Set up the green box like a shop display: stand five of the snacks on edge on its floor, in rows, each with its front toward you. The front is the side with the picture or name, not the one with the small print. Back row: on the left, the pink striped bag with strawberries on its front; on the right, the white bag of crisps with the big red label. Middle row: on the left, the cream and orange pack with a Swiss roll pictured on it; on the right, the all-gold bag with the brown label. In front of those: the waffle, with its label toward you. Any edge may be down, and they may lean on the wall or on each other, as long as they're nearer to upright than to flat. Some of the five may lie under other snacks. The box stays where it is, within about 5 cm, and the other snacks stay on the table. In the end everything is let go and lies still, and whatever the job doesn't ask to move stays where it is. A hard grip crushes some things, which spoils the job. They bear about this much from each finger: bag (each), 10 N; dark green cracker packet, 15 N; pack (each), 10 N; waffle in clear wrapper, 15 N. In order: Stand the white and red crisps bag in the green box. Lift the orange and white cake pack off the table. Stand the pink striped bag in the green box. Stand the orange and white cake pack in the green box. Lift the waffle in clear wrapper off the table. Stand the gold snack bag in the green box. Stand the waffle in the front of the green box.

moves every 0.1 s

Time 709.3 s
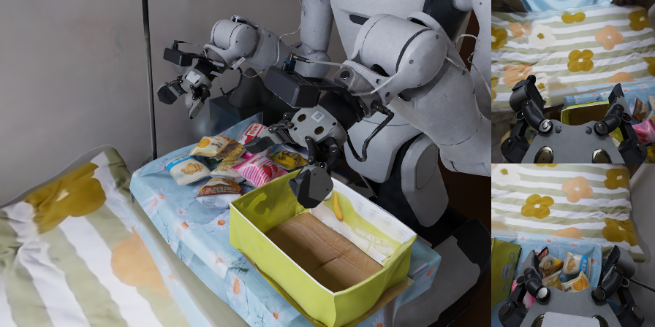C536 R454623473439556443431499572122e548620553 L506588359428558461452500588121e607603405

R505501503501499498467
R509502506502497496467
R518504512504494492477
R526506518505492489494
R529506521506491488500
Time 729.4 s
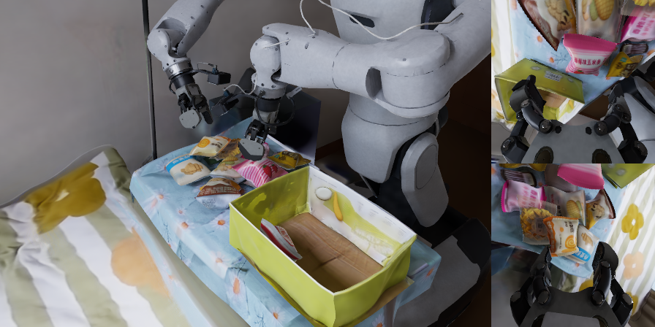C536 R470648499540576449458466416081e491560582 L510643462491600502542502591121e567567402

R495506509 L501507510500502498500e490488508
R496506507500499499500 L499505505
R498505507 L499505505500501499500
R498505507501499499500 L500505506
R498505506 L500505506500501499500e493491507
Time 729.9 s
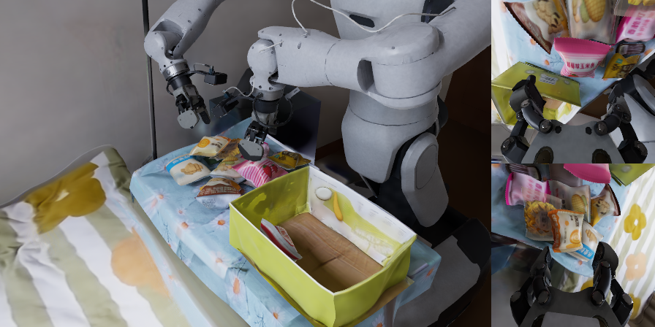C536 R468650502542576450459467415081e491561581 L510645465493600502544501590121e564565405

R497505506500499499500 L500505507e491488508
R498504505 L498503503499501499500
R499503503
R501502501
hold
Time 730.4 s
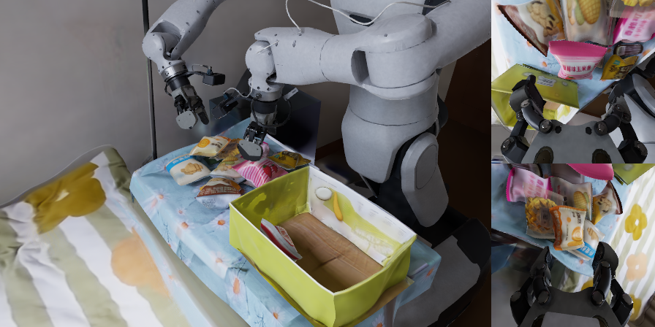C536 R467650503543575450459467415081e490561580 L510646467494600502545501590121e562562407

hold
hold
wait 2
R503506497500499500508 L499508501498500496500
R505512495501499500508 L498517503497499492500
R509520492502500500506 L498527504497499491500
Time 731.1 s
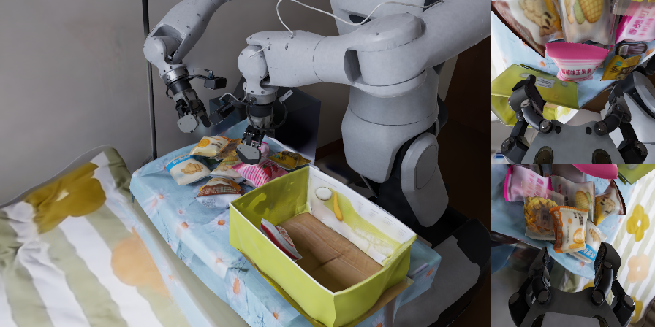C536 R468653503543576451460468414087e490562579 L509649467500600500544500590121e560563411

R510522490 L499529503497499492500
R509517492 L500522502497499494500e492504523
R507513494 L501517502499499497500e495501514
R505511494 L499515499
R506510494 L501515498
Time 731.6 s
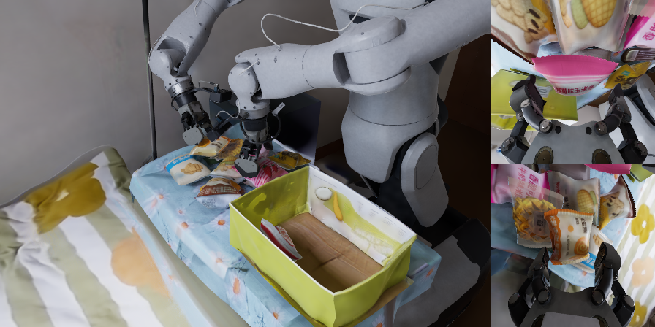C536 R472661499543576452460468414088e488566575 L509661468509600497543499590121e557567420

R505509495 L501513500
R503506497 L501509500
R502504498 L500507500
R502504497 L500507500
R503504497 L500508500
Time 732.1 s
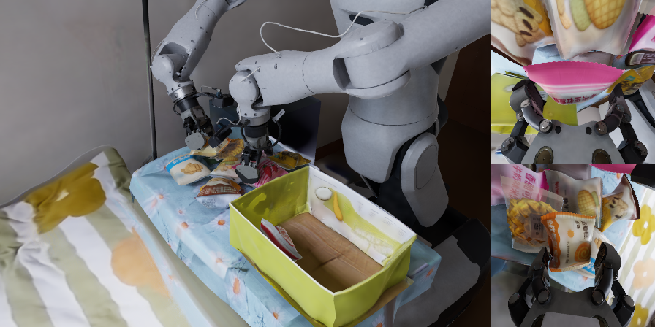C536 R474664497543576452460469414088e488567574 L510665467509600497543499590121e557569421

R503504497 L501508501
R502504497 L501508501
R501502498 L500505500
L500502500
hold
